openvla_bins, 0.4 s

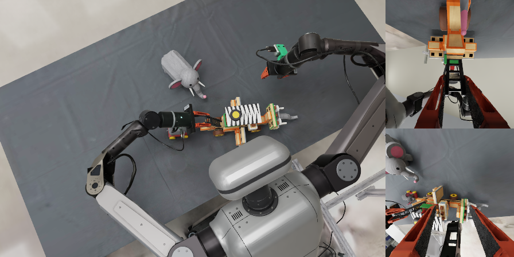R 294 -191 1093, -24 20 95, 97 -3 26, 62. L 56 -34 1129, 88 -2 47, -14 -97 22, 31. Camera 1281, 0 -21 -98

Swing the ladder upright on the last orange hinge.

128 128 128 128 128 128 160 143 126 125 125 93 137 53
